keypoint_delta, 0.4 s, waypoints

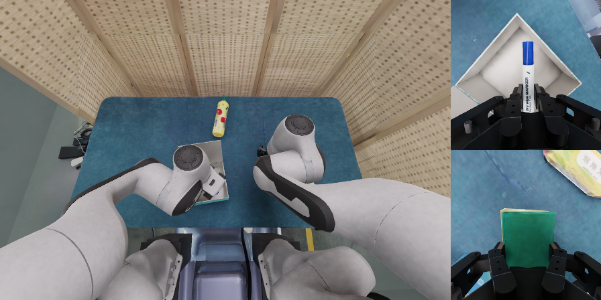R 184 713 213, 1 100 -1, 82 -1 -58, 53. L -88 727 137, 0 100 0, -58 0 -82, 15. Camera 862, 0 93 36, 100 0 0

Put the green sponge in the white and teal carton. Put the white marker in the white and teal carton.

R503499497532499480466500525 L501557503511500512494499487
